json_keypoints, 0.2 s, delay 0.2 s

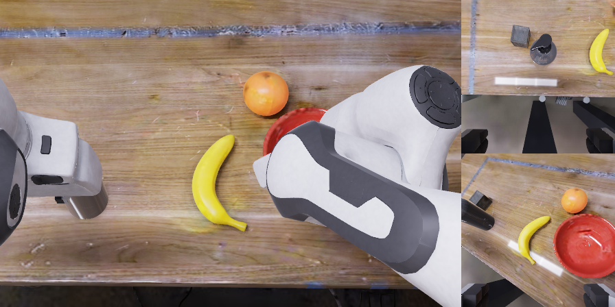R 399 -93 249, 16 36 -92, 43 -86 -27, 78. L 328 258 313, 0 0 -100, 1 -100 0, 78. Camera 9 11 1140, 41 0 -91, -1 -100 0
{"right": {"points": [379.8, -136.6, 358.8, 378.4, -50.7, 261.7, 420.4, -135.4, 235.7]}, "left": {"points": [328.4, 257.6, 433.1, 328.4, 209.1, 312.9, 327.5, 307.1, 313.3]}}

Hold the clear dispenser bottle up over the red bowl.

{"right": {"points": [402.0, -98.4, 321.9, 395.4, -2.1, 235.4, 454.0, -74.7, 205.5]}}
